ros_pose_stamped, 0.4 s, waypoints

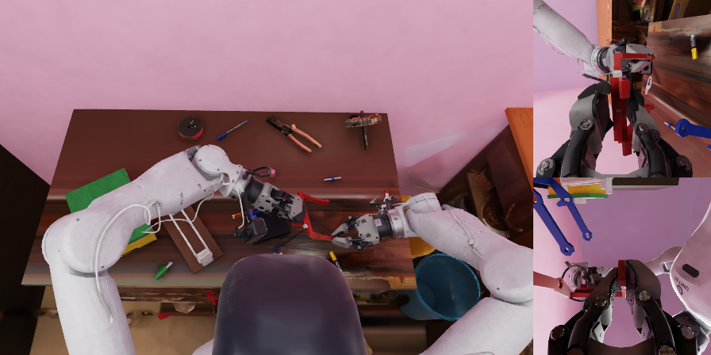R 360 -177 183, -17 95 -25, -98 -17 -1, 6. L 389 -77 282, -36 -87 -35, -5 39 -92, 16. Camera 78 14 1111, 45 -2 -90, -1 -100 1
right_pose: {position: {x: 0.3598, y: -0.1765, z: 0.1832}, orientation: {x: -0.606, y: 0.507, z: 0.468, w: 0.395}}
right_gripper: {position: 0.0062}
left_pose: {position: {x: 0.3886, y: -0.0772, z: 0.2817}, orientation: {x: -0.081, y: -0.817, z: 0.547, w: 0.164}}
left_gripper: {position: 0.0157}

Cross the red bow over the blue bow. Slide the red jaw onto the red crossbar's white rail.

right_pose: {position: {x: 0.3598, y: -0.1765, z: 0.1832}, orientation: {x: -0.607, y: 0.508, z: 0.467, w: 0.395}}
right_gripper: {position: 0.0000}
left_pose: {position: {x: 0.3794, y: -0.0780, z: 0.2826}, orientation: {x: -0.085, y: -0.816, z: 0.547, w: 0.167}}
left_gripper: {position: 0.0000}
